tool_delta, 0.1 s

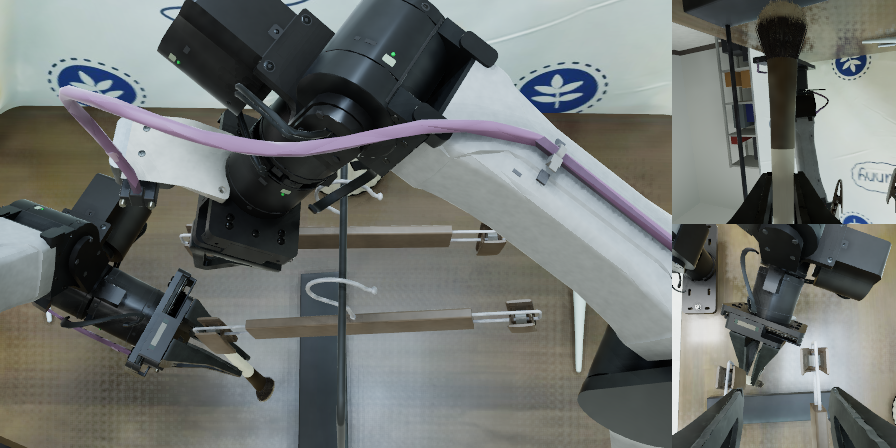R -98 483 260, -52 85 2, 3 0 100, 44. L -100 660 212, 87 34 -35, 39 -7 92, 10. Camera 808, 0 88 48, 100 0 0

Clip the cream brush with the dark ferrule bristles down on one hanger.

R500511507503500498501 L504507504497496504520
